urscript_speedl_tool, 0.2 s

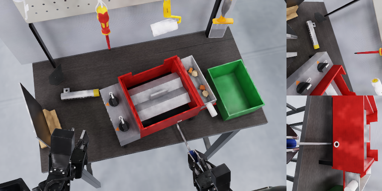R 159 919 181, -36 43 83, 92 0 40, 17. L -175 759 205, 6 59 81, 98 10 -15, 25. Camera 953, 0 92 39, 100 0 0

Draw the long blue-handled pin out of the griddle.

speedl(in_tool([0.052, -0.003, 0.136, 0.00, 0.00, 0.00]), a=5) # right
rq_move(255) # right
speedl(in_tool([0.045, 0.068, 0.033, -0.33, -0.13, 0.27]), a=5) # left
rq_move(198) # left
